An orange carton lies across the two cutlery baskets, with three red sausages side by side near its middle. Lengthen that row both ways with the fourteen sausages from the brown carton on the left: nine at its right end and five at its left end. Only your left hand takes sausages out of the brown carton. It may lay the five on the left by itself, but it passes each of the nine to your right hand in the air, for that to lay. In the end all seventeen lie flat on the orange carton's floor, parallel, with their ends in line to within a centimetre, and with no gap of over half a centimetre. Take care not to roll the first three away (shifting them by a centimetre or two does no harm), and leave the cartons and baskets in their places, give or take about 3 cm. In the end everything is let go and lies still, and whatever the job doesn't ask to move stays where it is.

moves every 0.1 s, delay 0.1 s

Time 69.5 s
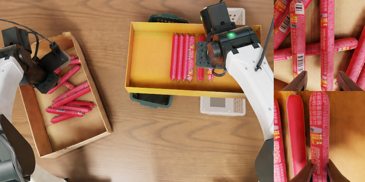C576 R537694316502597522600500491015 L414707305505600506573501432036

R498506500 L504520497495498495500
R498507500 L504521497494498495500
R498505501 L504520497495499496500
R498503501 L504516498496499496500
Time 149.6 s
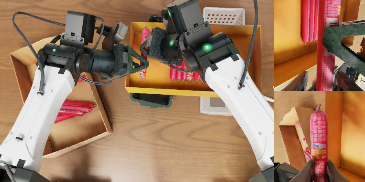C576 R489668315434571527572569493015 L489667302578562507562421501036

R511490496501500498500 L472480507515509505500
R522481492501500495500 L471487505517513507500
R521476495503500496500 L477494506515512507500
R529468503509499495500 L474502508516513509500
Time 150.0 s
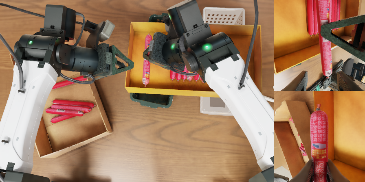C576 R492671311438576520575565487015 L480662301576565505565424490036

R539466505512500493500 L472506507516515511500
R536468506512500494500 L475506507514512509500
R537472506513499493500 L473509508516513510500
R541478505512499491500 L471511506516515511500
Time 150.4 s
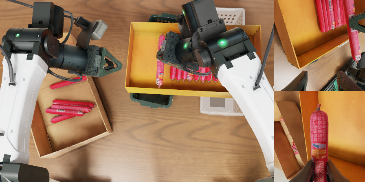C576 R501669310444580520580559487015 L472663302572570504568432473036

R536481505511499492500 L475509506513513510500
R540482505511499491500 L473511507514514511500
R543485502510499489500 L471512506515515511500
R537485503510499491500 L474510506513512510500
